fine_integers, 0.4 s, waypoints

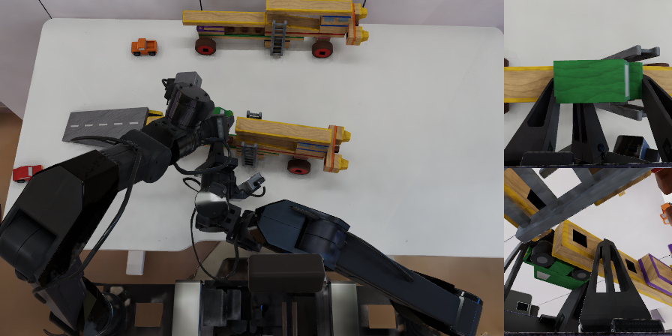R 352 104 120, 100 -1 -1, 0 49 -87, 0. L 363 102 168, 58 -34 -74, -12 -93 34, 62. Camera -1 33 954, 32 0 -95, 0 -100 0
35250,10412,11957,-8247,14170,-8267,0,36349,10232,16767,26312,-126,8869,6196

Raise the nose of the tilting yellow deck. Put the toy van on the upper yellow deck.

35249,10410,11954,-8235,14169,-8255,0,35824,7313,17126,28341,-1415,9748,2100
